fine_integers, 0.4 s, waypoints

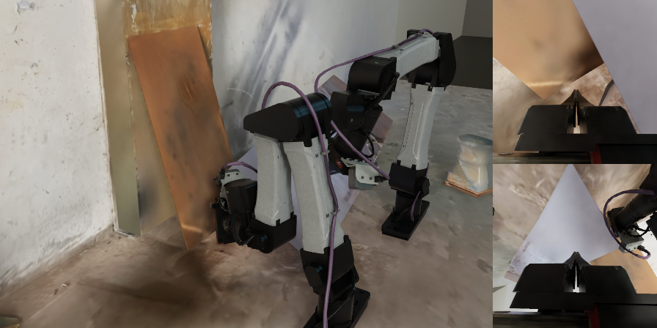R 138 0 187, 35 10 -93, 54 79 29, 0. L 344 97 41, 80 -54 -26, -56 -83 -3, 0. Camera -260 922 631, 50 -78 -39, -84 -54 -1
13839,-38,18694,8777,26788,2996,0,34426,9677,4071,21465,-6926,16715,0

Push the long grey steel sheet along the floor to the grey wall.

13834,-41,18686,8780,26791,2993,0,34013,6555,5589,20294,-7815,16700,0
